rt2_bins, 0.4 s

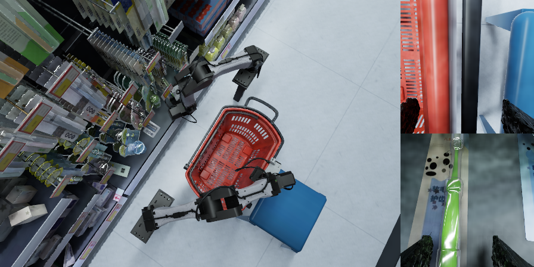R 287 -153 202, 71 -32 -63, -37 -93 5, 51. L -319 -5 341, 2 -23 -97, -100 -3 -1, 70. Camera -89 173 1488, 11 -16 -98, -84 -55 0

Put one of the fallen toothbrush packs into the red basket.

0 130 128 120 128 128 128 120 129 129 127 130 126 128 64
